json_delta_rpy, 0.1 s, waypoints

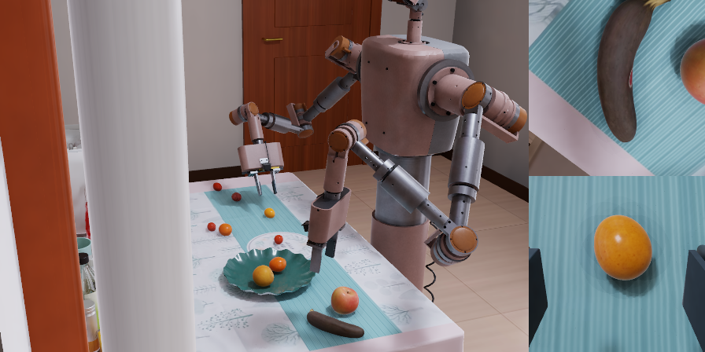R 350 -260 80, 0 58 -81, 100 0 0, 46. L 443 422 178, 7 -7 -99, -72 -70 0, 78. Camera 989 1665 878, -29 -89 -35, -95 31 0

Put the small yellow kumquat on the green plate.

{"right": {"position": {"x": 1.8, "y": 9.7, "z": -2.6}, "rotation": {"roll": 0.3, "pitch": -0.6, "yaw": 0.0}}, "left": {"position": {"x": -0.8, "y": -1.0, "z": -0.2}, "rotation": {"roll": -0.1, "pitch": 0.3, "yaw": -0.7}}}
